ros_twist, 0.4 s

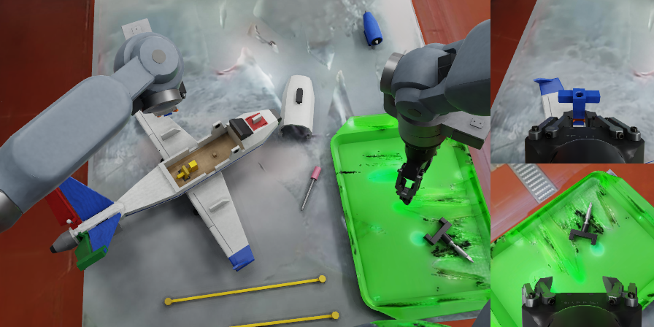R 276 -373 103, -23 -17 -96, -57 82 -1, 75. L 626 8 108, 38 -4 -92, -5 -100 3, 18. Camera 113 41 900, 38 -16 -91, -38 -92 0

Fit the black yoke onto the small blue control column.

right_twist: {linear: {x: -0.076, y: -0.037, z: -0.088}, angular: {x: -0.18, y: 0.40, z: -0.45}}
right_gripper: {position: 0.075}
left_twist: {linear: {x: 0.000, y: 0.000, z: 0.000}, angular: {x: 0.00, y: 0.00, z: 0.00}}
left_gripper: {position: 0.000}
